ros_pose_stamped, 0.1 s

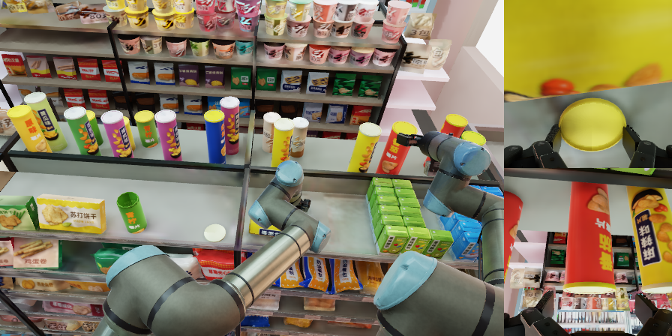R 880 -544 255, 89 0 -46, 0 100 0, 87. L 798 -162 -13, 37 -12 -92, 30 95 0, 69. Camera 2 6 939, 72 -3 -69, -1 -100 3
right_pose: {position: {x: 0.8798, y: -0.5435, z: 0.2551}, orientation: {x: 0.000, y: 0.854, z: 0.000, w: 0.520}}
right_gripper: {position: 0.0873}
left_pose: {position: {x: 0.7977, y: -0.1617, z: -0.0135}, orientation: {x: 0.149, y: 0.969, z: -0.030, w: 0.196}}
left_gripper: {position: 0.0693}

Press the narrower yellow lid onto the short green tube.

right_pose: {position: {x: 0.8799, y: -0.5435, z: 0.2550}, orientation: {x: 0.000, y: 0.854, z: 0.000, w: 0.520}}
right_gripper: {position: 0.0876}
left_pose: {position: {x: 0.7966, y: -0.1603, z: -0.0044}, orientation: {x: 0.149, y: 0.970, z: -0.030, w: 0.191}}
left_gripper: {position: 0.0502}
